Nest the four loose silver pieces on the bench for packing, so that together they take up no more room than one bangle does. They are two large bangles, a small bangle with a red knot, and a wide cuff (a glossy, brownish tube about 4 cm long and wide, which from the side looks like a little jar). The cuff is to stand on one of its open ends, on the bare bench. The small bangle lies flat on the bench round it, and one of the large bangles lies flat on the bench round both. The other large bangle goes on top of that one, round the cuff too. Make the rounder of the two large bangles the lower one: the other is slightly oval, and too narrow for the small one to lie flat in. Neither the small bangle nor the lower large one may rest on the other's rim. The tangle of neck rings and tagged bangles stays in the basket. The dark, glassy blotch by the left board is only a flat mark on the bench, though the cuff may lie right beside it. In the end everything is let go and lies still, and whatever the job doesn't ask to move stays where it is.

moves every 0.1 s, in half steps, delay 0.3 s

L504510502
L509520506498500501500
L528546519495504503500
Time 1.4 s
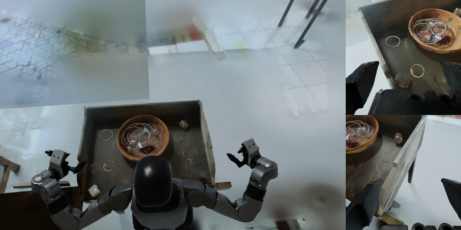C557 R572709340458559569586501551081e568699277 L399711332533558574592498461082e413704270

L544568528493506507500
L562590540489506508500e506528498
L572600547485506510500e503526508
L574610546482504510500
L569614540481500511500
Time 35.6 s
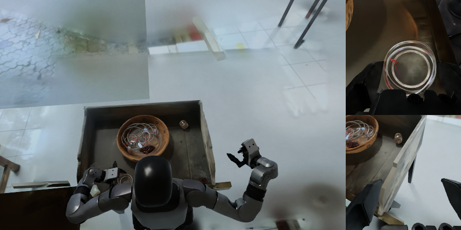C557 R572709340458559569586501551081e568699277 L443762322574567500500500400069e412713280

L502504499
L501504497
L501504497
hold
hold
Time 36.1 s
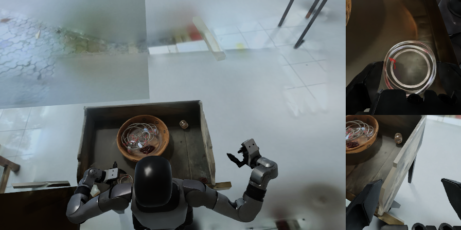C557 R572709340458559569586501551081e568699277 L444763322574567500500500400069e412714280

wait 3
L502502499
L502504499
L500504500
L500504500500500500514
L500502500500500500513
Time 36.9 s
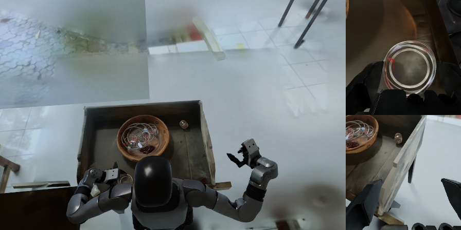C557 R572709340458559569586501551081e568699277 L444764321574567499500499400069e412714280

L500502500500500500509
hold
hold
hold
hold
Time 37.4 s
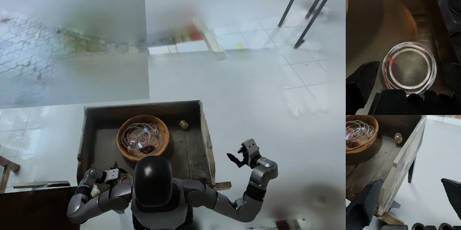C557 R572709340458559569586501551081e568699277 L444764321574567499500500400080e412715280

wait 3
R493504507502498499500 L500496500
R486510515 L500494500
R458522534507490500500 L500486500
R434532548510486500500 L499478503
R404536562514480500500e502530520 L499476506502498503500
R389540568513478498500e502528530 L500476507506496505500
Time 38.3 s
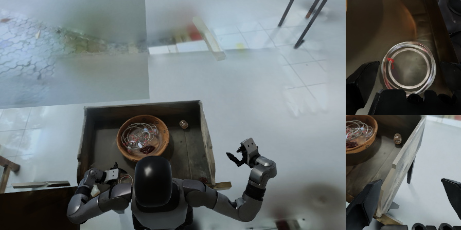C557 R569710344458557570585498553081e569701279 L444763321574568499499499400080e412713279

R377536568516478499500 L496472515514494520500
R375534570516478499500 L491466526521492530500e494442487
R381538563513482498500 L484466540532490546500
R386540560512484496500 L480468555542488554500
R395540559511486495500 L473470570549482556500
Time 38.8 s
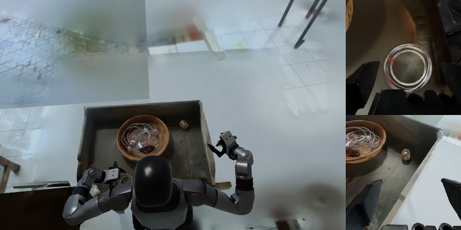C557 R545716361449548572577487563081e569708289 L442758322564577507503506400080e411707277

R402542559508488494500 L466472574553478556500
R412550563504492492500 L461462573547462533500
R421558569504498488500 L458452573541450510500
R453582579497512482500 L464446557521446481500
R479600585490522475500 L476446539503448459500
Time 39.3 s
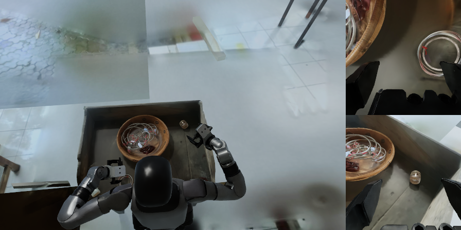C557 R525722374444542571570479568081e566713303 L437752334532586539510538408080e411702274

R515608577483530473500 L482448523490450446500
R537602567479534470500 L484450516482454442500
R539586549482530474500 L488452514477458446500
R527568539485526479500 L488454514476462448500
R513542525493516486500 L489462512478468457500
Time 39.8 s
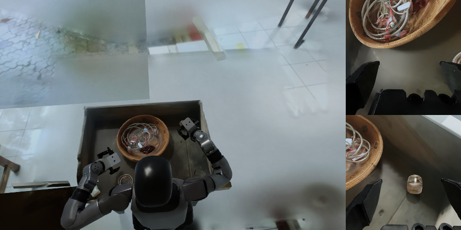C557 R521741391462555575577474558081e557719319 L431741344534576556554534423080e412706274

R501524519496510491500 L489470512480474465500
R496504512501504494500 L492478510486482476500
R492492510 L493484507491486484500
R491486508 L495490503496492491500
R490486507 L497494502
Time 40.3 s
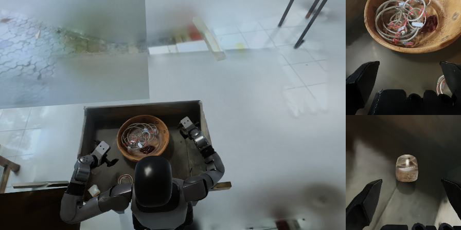C557 R525753395479565573582471550081e552722324 L429733347544572554576502435080e410705279

R489484508504496499500 L498494504
R489484508504496499500 L499494503
R492488506 L499496503
R495494503
R496496501
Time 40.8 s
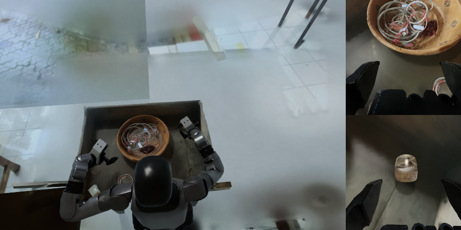C557 R524752396479564573581470550081e551722324 L429733347544572554577500437080e410705280

R497496502
hold
hold
hold
hold
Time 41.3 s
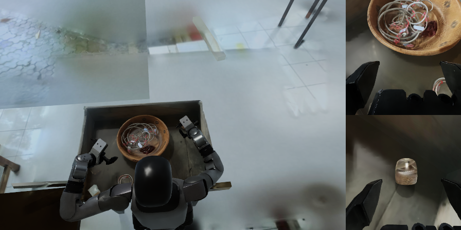C557 R524752397478564574581470550081e551721325 L429733347545572554578499437080e410704280

R496508512500502500479
R493516525500502500479
R491532536500504500488
R493544539
R497546527
R505540514
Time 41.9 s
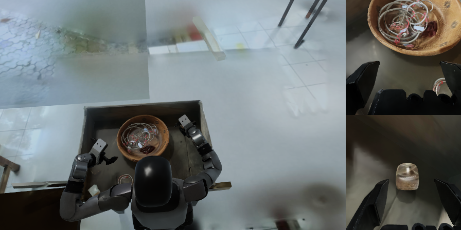C557 R521755401478563574582470549061e548722327 L428732347545571554578499437080e410704280

R505526504
R503518501
R503512498
R502510496
R502508496
